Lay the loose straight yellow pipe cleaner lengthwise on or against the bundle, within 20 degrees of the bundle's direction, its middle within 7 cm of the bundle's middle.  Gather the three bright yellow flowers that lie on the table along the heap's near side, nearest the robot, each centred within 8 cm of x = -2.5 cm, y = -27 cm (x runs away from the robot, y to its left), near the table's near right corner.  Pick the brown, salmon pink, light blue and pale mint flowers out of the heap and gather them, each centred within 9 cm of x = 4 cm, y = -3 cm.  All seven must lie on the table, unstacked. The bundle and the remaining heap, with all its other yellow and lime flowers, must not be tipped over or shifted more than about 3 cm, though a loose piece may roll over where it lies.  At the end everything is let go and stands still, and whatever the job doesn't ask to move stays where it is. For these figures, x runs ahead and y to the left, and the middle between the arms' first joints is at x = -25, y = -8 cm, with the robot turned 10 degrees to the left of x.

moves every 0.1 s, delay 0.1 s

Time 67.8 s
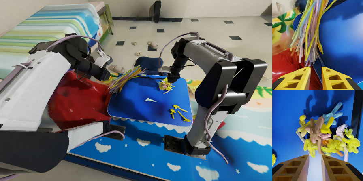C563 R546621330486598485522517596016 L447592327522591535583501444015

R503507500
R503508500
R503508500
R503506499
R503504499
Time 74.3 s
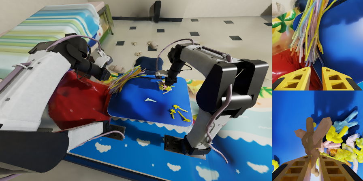C563 R537624326486598484517518597008 L447592327522591535583501444015

R462500500
R465500500501502500500
R463501502501502501500
R461503504501501501500
R463504506
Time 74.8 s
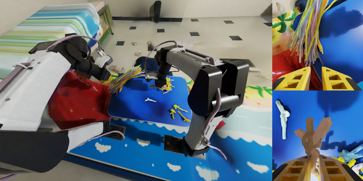C563 R522624322487598483513519597008 L447592327522591535583501444015

R467515508501501501500
R475525508
R481530507499502499500
R484528504
R490527502497502499500
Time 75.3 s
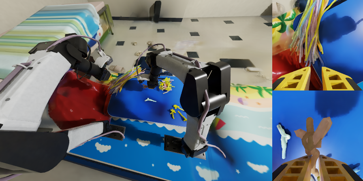C563 R511627324486598486510515598008 L447592327522591535583501444015

R496527501497502499500
R500527500497502498500
R501526499496502498500
R501525499496502498500
R501525500497502498500
